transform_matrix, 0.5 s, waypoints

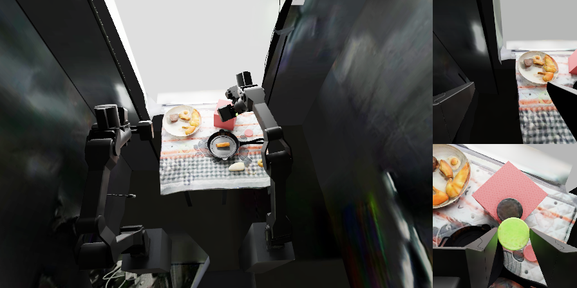R 517 -141 159, 44 20 -88, 41 -91 0, 34. L 357 255 297, 77 1 -63, 1 -100 -1, 86. Camera -159 -20 984, 53 -3 -85, -6 -100 0
right matrix: 0.800 0.410 0.439 0.517 0.360 -0.912 0.195 -0.141 0.481 0.002 -0.877 0.159; gripper: 0.034
left matrix: 0.632 0.005 0.775 0.357 -0.002 -1.000 0.009 0.255 0.775 -0.007 -0.632 0.297; gripper: 0.086

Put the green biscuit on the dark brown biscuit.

right matrix: 0.794 0.417 0.441 0.548 0.368 -0.909 0.196 -0.125 0.483 0.007 -0.876 0.138; gripper: 0.000
left matrix: 0.631 0.005 0.776 0.356 -0.001 -1.000 0.007 0.254 0.776 -0.005 -0.631 0.297
